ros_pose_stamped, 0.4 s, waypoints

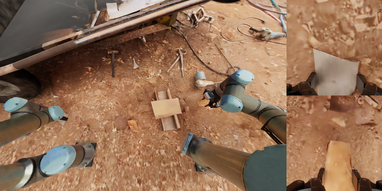R 363 -448 81, 0 0 -100, 96 27 0, 48. L 234 643 7, 0 0 -100, 22 98 0, 69. Camera 89 -14 759, 43 3 -90, 3 -100 -2
right_pose: {position: {x: 0.3629, y: -0.4481, z: 0.0814}, orientation: {x: 0.602, y: 0.798, z: -0.001, w: 0.001}}
right_gripper: {position: 0.0479}
left_pose: {position: {x: 0.2339, y: 0.6430, z: 0.0066}, orientation: {x: -0.110, y: -0.994, z: -0.001, w: 0.001}}
left_gripper: {position: 0.0687}

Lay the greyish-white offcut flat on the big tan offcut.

right_pose: {position: {x: 0.3598, y: -0.4398, z: 0.0926}, orientation: {x: 0.606, y: 0.795, z: -0.001, w: 0.000}}
right_gripper: {position: 0.0075}
left_pose: {position: {x: 0.2342, y: 0.6427, z: 0.0263}, orientation: {x: -0.110, y: -0.994, z: -0.001, w: 0.001}}
left_gripper: {position: 0.0287}
